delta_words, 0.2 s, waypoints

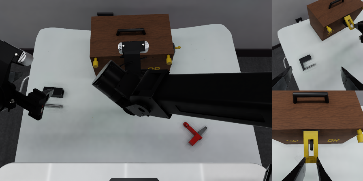R -5 556 309, -2 70 72, 100 -1 4, 18. L -231 470 238, 34 71 62, 88 0 -48, 87. Camera 691, 0 90 43, 100 0 0

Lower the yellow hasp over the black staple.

R left 5 down 30 away 20 tipaway 2 ccw 1 tipleft 1 close 1 L near 1 tipaway 1 open 1
